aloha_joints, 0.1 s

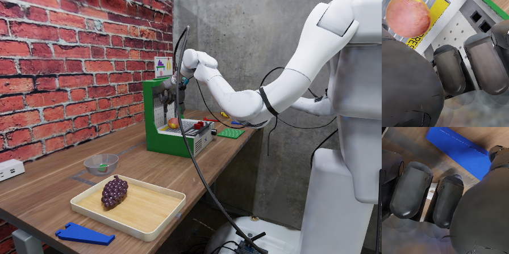R joints -74 -11 8 -121 -77 -62 33, 410 -493 25, 37 4 -93, -10 100 0, 47, tips -23 -128 249, -21 -185 250, -3 -137 150, 18 -140 143, 34 -152 127. L joints 28 25 29 -111 67 13 -57, 602 85 183, 0 0 -100, 100 2 0, 75, tips -55 124 240, -56 211 239, -19 146 142, 0 150 131, 19 159 122. Camera 42 970 418, 45 -85 -28, -88 -47 0
[0.496, 0.432, 0.507, -1.939, 1.178, 0.234, -0.990, 0.80, -0.055, 0.124, 0.240, -0.056, 0.211, 0.239, -0.019, 0.146, 0.142, 0.000, 0.150, 0.131, 0.019, 0.159, 0.122, -1.295, -0.196, 0.142, -2.103, -1.342, -1.086, 0.578, 0.50, -0.023, -0.128, 0.249, -0.021, -0.185, 0.250, -0.003, -0.137, 0.150, 0.018, -0.140, 0.143, 0.034, -0.152, 0.127]

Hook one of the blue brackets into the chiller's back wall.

[0.495, 0.434, 0.508, -1.940, 1.176, 0.236, -0.989, 0.83, -0.055, 0.124, 0.240, -0.056, 0.211, 0.239, -0.019, 0.146, 0.142, 0.000, 0.150, 0.132, 0.019, 0.159, 0.122, -1.292, -0.190, 0.143, -2.097, -1.337, -1.082, 0.568, 0.52, -0.023, -0.128, 0.249, -0.021, -0.184, 0.250, -0.003, -0.137, 0.150, 0.018, -0.140, 0.143, 0.034, -0.152, 0.127]
